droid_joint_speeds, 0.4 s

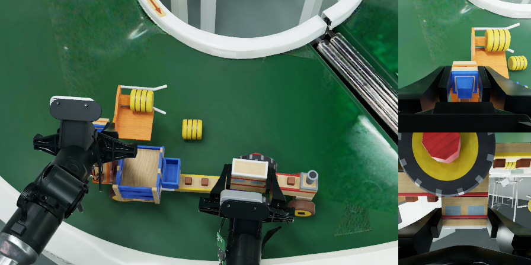R joints 61 111 -59 74 -58 -40, 374 2 122, 98 8 -20, -8 100 0, 63. L joints -14 76 -59 26 36 -34, 374 275 192, 74 9 -66, 11 -99 -1, 31. Camera 10 22 1019, 42 9 -90, 20 -98 0

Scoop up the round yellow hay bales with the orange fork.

[0.00, 0.00, 0.00, 0.00, 0.00, 0.00, 0.69, -0.22, -0.29, 0.46, 0.93, -0.18, -0.96, 0.60]
